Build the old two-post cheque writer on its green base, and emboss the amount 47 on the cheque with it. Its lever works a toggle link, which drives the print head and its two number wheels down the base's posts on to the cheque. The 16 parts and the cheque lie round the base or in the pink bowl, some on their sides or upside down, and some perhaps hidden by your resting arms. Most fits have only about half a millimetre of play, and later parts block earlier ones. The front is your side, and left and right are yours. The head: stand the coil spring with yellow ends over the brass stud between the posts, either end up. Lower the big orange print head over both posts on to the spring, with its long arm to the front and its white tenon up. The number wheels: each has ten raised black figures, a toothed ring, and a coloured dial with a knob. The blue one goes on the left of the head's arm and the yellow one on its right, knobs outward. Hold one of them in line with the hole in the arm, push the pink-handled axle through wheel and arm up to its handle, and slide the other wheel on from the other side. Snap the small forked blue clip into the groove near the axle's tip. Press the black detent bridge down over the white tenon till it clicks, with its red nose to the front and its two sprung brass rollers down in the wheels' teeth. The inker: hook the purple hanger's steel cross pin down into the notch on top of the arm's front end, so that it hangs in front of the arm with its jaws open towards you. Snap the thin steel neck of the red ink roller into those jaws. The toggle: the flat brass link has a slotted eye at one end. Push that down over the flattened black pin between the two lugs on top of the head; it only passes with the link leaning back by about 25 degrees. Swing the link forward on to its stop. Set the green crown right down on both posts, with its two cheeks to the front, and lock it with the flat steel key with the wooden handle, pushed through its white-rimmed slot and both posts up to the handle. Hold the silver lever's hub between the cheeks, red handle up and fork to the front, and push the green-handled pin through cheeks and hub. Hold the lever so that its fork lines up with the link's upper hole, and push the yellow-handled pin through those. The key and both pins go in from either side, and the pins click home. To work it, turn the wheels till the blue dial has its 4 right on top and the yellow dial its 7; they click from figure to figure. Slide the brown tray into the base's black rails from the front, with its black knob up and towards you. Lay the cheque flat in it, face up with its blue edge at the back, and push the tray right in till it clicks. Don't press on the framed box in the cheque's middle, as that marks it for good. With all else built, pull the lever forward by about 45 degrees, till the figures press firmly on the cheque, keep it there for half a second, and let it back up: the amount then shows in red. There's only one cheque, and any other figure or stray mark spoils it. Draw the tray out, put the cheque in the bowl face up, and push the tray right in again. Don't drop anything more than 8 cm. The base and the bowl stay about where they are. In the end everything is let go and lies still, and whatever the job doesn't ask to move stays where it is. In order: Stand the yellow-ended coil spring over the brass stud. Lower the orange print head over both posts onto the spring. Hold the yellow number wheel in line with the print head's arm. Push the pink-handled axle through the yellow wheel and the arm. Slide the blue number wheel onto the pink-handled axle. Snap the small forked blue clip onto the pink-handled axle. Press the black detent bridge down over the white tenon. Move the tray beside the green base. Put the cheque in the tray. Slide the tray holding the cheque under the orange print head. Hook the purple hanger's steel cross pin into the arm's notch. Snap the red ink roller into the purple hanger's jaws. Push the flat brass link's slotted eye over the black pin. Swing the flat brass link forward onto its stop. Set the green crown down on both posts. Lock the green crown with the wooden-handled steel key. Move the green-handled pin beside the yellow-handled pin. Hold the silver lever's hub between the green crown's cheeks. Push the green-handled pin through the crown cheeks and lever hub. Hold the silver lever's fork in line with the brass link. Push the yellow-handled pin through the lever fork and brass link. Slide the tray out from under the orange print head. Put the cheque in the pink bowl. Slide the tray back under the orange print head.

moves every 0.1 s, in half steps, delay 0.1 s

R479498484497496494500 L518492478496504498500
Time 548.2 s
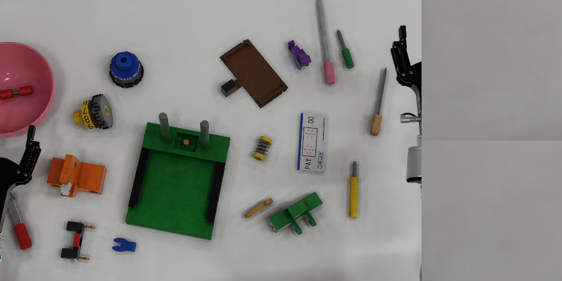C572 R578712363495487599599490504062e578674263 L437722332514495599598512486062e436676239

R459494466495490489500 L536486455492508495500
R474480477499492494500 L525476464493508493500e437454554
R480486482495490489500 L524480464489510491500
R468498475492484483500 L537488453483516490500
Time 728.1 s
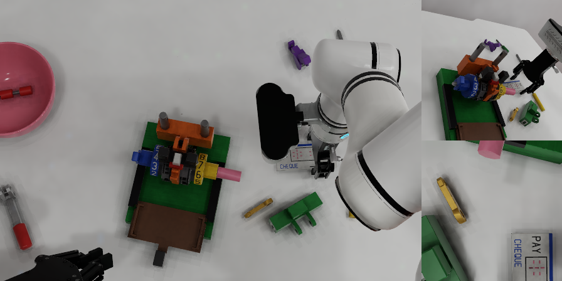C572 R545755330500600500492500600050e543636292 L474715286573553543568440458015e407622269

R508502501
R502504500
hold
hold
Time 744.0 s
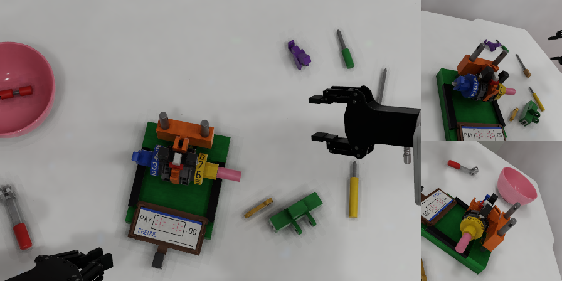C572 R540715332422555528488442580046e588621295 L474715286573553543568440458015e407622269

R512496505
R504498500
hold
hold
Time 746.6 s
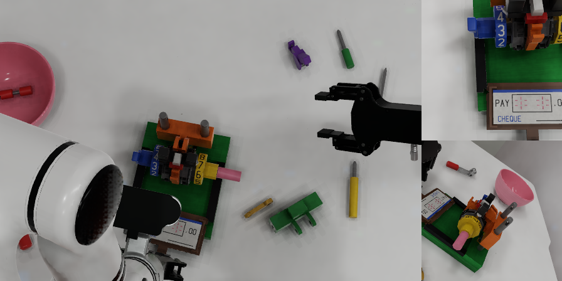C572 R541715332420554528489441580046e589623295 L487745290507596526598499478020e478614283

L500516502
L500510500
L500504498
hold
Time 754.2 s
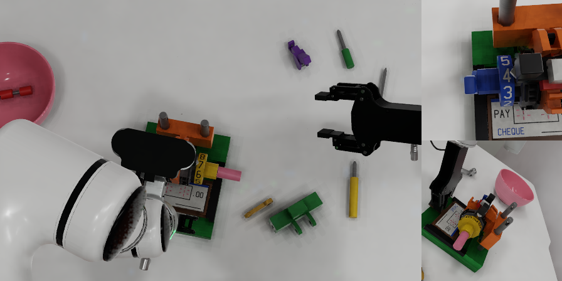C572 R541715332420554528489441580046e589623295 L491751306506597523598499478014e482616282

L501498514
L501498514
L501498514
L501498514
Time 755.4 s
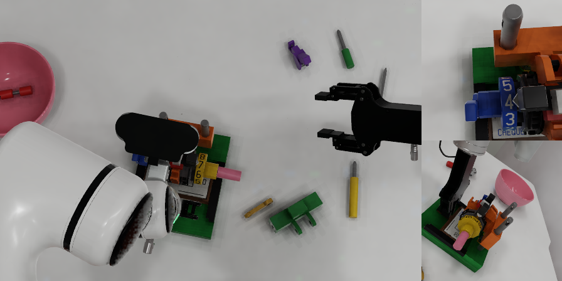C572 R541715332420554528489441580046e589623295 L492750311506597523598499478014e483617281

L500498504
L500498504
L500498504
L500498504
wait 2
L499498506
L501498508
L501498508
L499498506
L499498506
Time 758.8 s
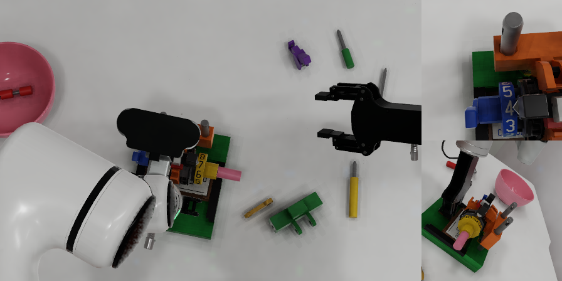C572 R541715332420554528489441580046e589623295 L492750312506597523598499478014e484617281

L500500498500500500512
L500500498498500500509
L501502492
L501504492
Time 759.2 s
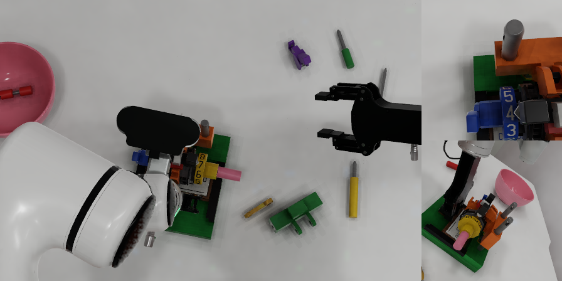C572 R541715332420554528489441580046e589623295 L492750313506597524598499478024e484617281

L501504490
L499504490
L499504490
L499504490
L499504490
L499504490
L501504490
L501504490
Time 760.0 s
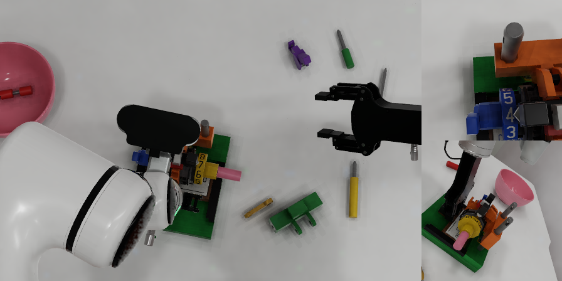C572 R541715332420554528489441580046e589623295 L492750313506597523598499478024e484617281

L501502494
L500502496
L500502496
L501502494
L500502496
L500502496
L500502496
L500502496
L500502496
L500502496
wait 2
L499500492
L497500488
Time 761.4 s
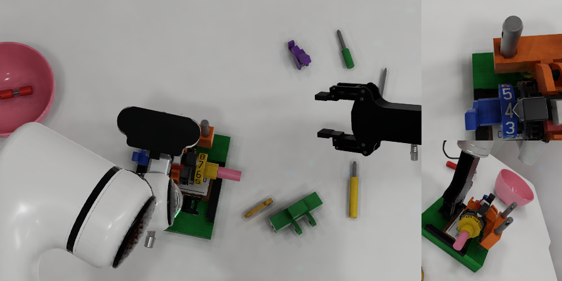C572 R541715332420554528489441580046e589623295 L492750312506597522598499478024e484617281

L497500490
L497498494
L497498490
L499498494502500500495
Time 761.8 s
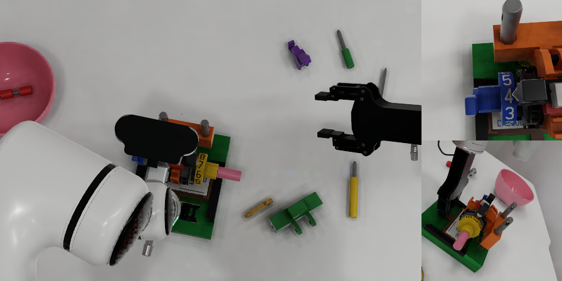C572 R541715332420554528489441580046e589623295 L491750309506597522598499478024e483616281

L500500500502500500495
L500500502500502500494
L500500502500502500494
L500498502500500500494
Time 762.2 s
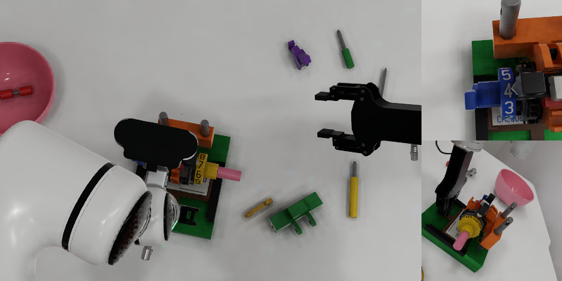C572 R541715332420554528489441580046e589623295 L491750308506597522597499478018e483616281

L500498502500500500494
L500498504502500500495
L500498504502500500495
L500498502500500500495
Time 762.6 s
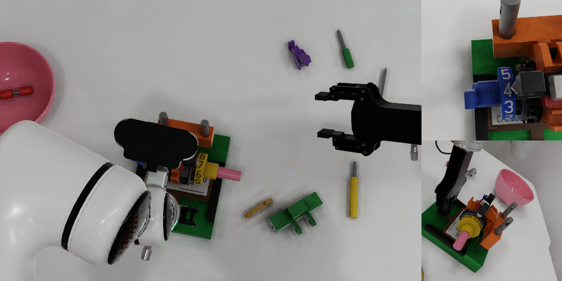C572 R541715332420554528489441580046e589623295 L491750308506597522597499478014e483616281

L500498504500500500507
hold
hold
hold
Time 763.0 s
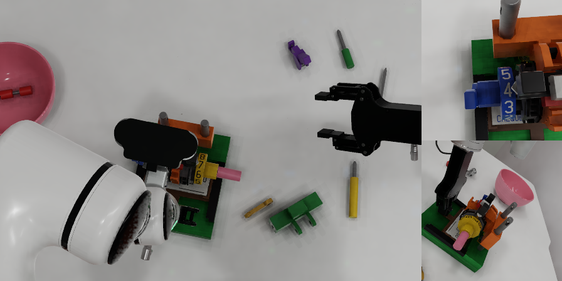C572 R541715332420554528489441580046e589623295 L491750308506597522597499478014e483616281

hold
L499498506
L501498508
L501500510
L503498512
L503498514
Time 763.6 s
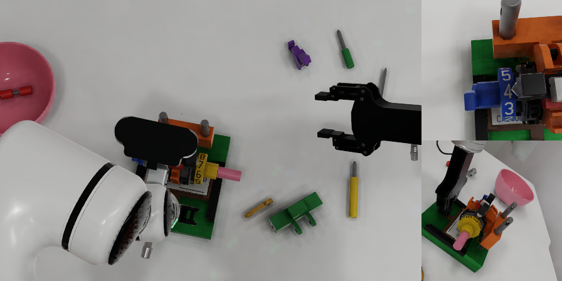C572 R541715332420554528489441580046e589623295 L491751309506598521597499478014e483616281

L503498514
L501498512
L501498508
L501498508
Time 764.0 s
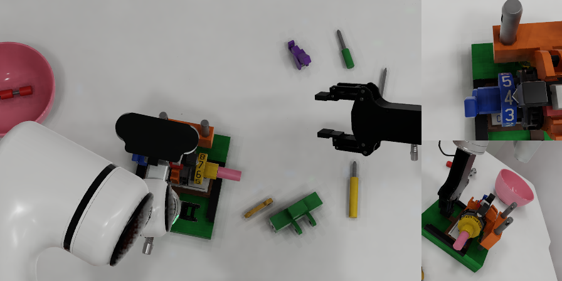C572 R541715332420554528489441580046e589623295 L492751310506598521598499478014e483617281

L501498508
L501498508
L501498508
L501498508
L501498508
L500498504502500500490
L500500500
L500500500500500500514
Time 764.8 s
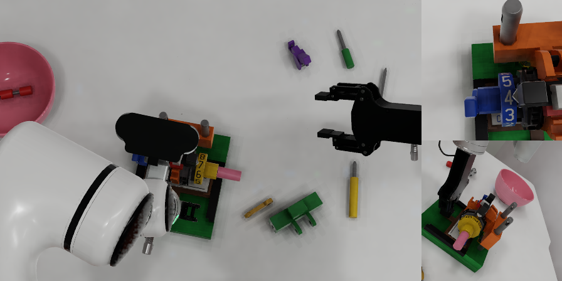C572 R541715332420554528489441580046e589623295 L492751310506597521598499478014e483617281

L500500500500500500512
L500500500500500500509
hold
hold
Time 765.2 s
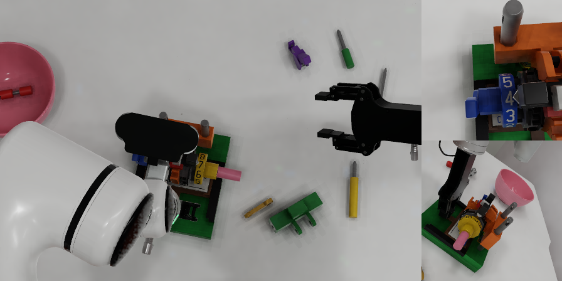C572 R541715332420554528489441580046e589623295 L491751310506597522598499478025e483617281

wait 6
R506520525507506491480
R510540547512512479480
R504534539508510483487
R499526530510510481500
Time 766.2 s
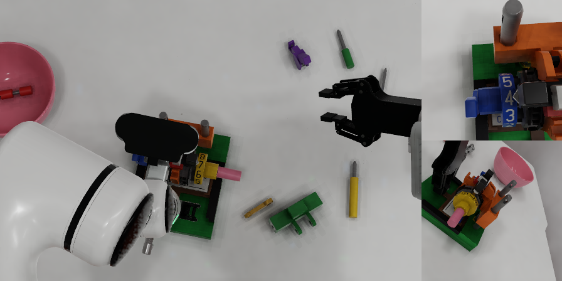C572 R543719338427559535487438577028e587622296 L492751310506597522598499478025e483617281

R503530532513514473500
R503524530511516473500
R506518527513516473500
R504518522511518471500
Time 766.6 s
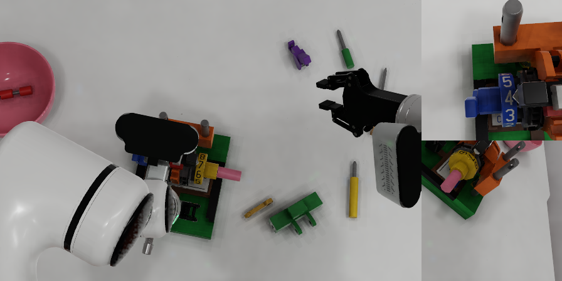C572 R544725344443567547481433572026e582618297 L492751310506597522598499478025e483617281

R504518520509518471500
R498518520509516471500
R500520520509516471500
R500526524509516471500
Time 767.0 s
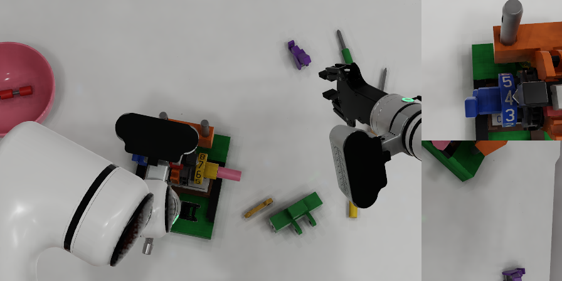C572 R546728350465573559474432569026e571615299 L492751310506597522598499478025e483617281

R502530526509514473500
R495520514504508484500
R495518512501504488500
R502518518503504488500
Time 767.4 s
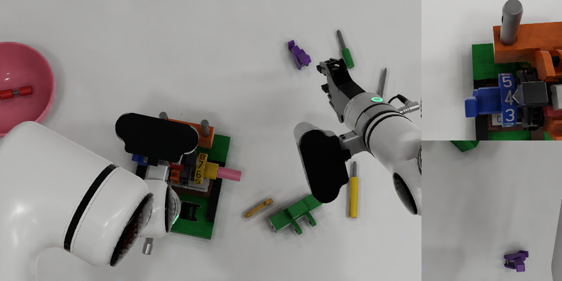C572 R547733354483574565470433568026e555619298 L492751310506597522598499478025e483617281

R498518516503504490500
R499518510501502492500
R499514510501502494500
R501512508501502494500
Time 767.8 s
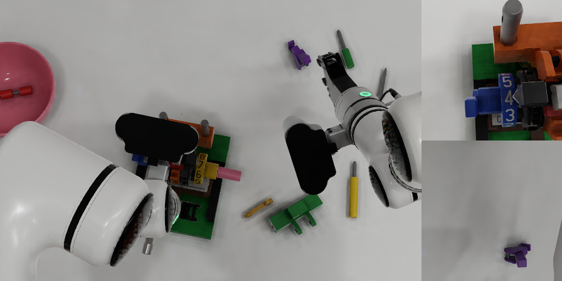C572 R547736358489574567467434568026e549622297 L492751310506597522598499478025e483617281

R499510508501502494500
R499510508501502494500
R499510508501502494500
R498508502
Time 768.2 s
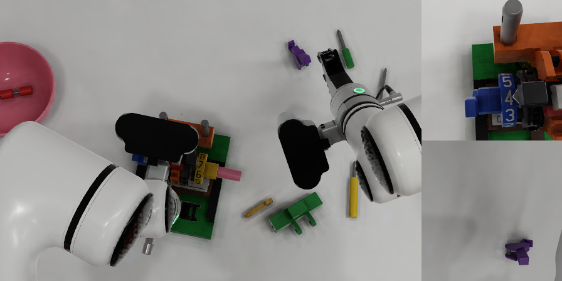C572 R548738360494573568466435568026e545625295 L492751310506597522598499478025e483617281

R496504500
hold
hold
hold
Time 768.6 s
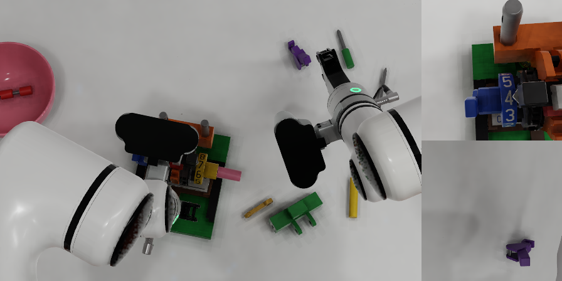C572 R547738360495574568465435568026e544626295 L492751310506597522598499478025e483617281

hold
R487518509
R476532516
R475536512
R486526503
R493520505
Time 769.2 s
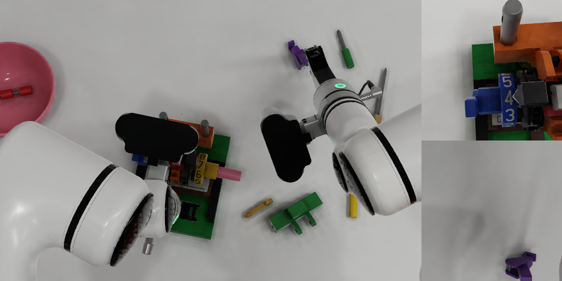C572 R543743364495573568465435567026e543631293 L492751310506597522598499478025e483617281

R497520510
R497520508
R498518504e514516501
R498516504e516514502
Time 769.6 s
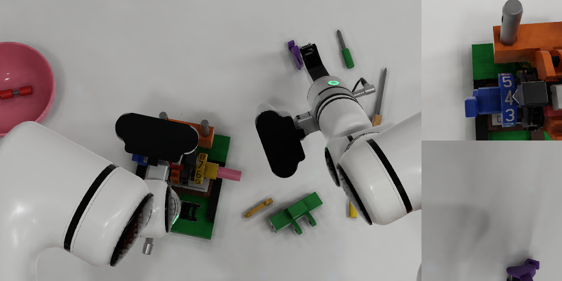C572 R542746366494573568464435567026e543635292 L492751310506597522598499478025e483617281

R504510504
R503508506
R501512506
R501514506
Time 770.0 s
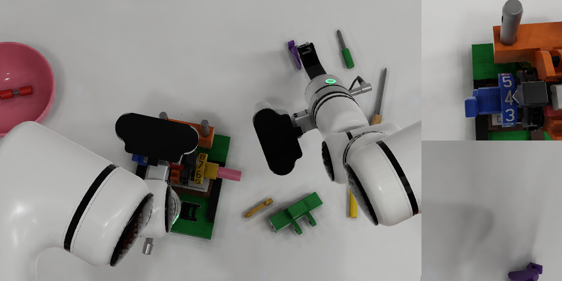C572 R542748367495573568465435567026e545637292 L492751310506597522598499478025e483617281

R502510500498500502474
R502506496498500500474
R504500498500500500486
R502500500500500500490
